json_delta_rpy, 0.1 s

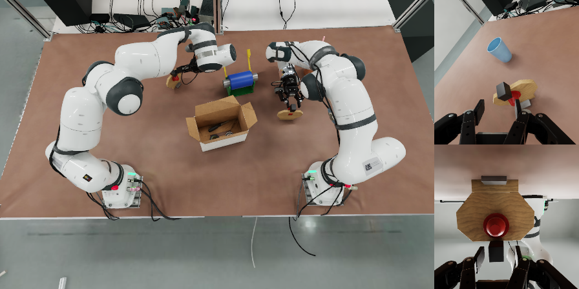R 349 -387 118, -100 -2 2, 2 -100 0, 55. L 550 213 156, 22 77 -60, 56 -60 -57, 56. Camera -151 9 1051, 30 1 -95, -1 -100 -1

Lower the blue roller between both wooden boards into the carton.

{"right": {"position": {"x": 7.3, "y": 0.4, "z": 1.2}, "rotation": {"roll": 1.0, "pitch": -0.4, "yaw": 0.2}}, "left": {"position": {"x": 0.4, "y": 0.6, "z": 1.1}, "rotation": {"roll": -0.3, "pitch": 1.8, "yaw": -1.3}, "grip": 0.63}}
